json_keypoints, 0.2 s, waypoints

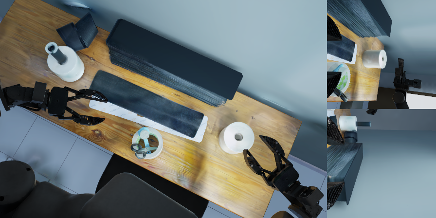R 352 -212 187, 39 91 14, 92 -40 0, 59. L 238 250 217, 32 -89 -34, -94 -34 0, 50. Camera 161 6 1133, 17 9 -98, 44 -90 0
{"right": {"points": [304.5, -321.4, 170.3, 315.4, -196.6, 187.4, 388.1, -228.2, 187.6]}, "left": {"points": [199.7, 356.2, 257.7, 204.8, 238.2, 216.9, 270.8, 261.7, 217.2]}}

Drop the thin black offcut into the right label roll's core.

{"done": true}
